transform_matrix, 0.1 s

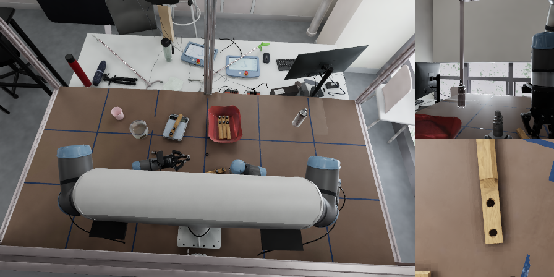R 259 -192 80, 0 0 -100, -96 -27 0, 41. L 352 97 222, 24 -97 -1, -97 -25 0, 21. Camera -155 -25 1609, 42 0 -91, 4 -100 2
right matrix: 0.273 -0.962 0.001 0.259 -0.962 -0.273 -0.004 -0.192 0.004 0.000 -1.000 0.080; gripper: 0.041
left matrix: 0.002 -0.970 0.245 0.352 -0.007 -0.245 -0.969 0.097 1.000 0.000 -0.008 0.222; gripper: 0.021

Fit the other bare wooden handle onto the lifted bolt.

right matrix: 0.350 -0.937 0.001 0.252 -0.937 -0.350 -0.004 -0.195 0.004 0.000 -1.000 0.075; gripper: 0.040
left matrix: -0.005 -0.969 0.248 0.354 -0.002 -0.248 -0.969 0.099 1.000 -0.005 -0.001 0.223; gripper: 0.000
